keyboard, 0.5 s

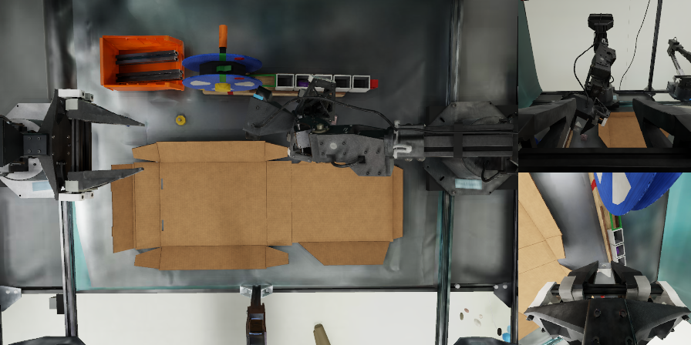R 102 762 99, 0 93 37, 23 -36 91, 27. L -172 536 18, 100 -1 -2, -2 0 -100, 54. Camera 864, 1 100 -3, 100 -1 0

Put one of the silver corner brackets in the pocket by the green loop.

R> f1 k1 e54 j22 x27
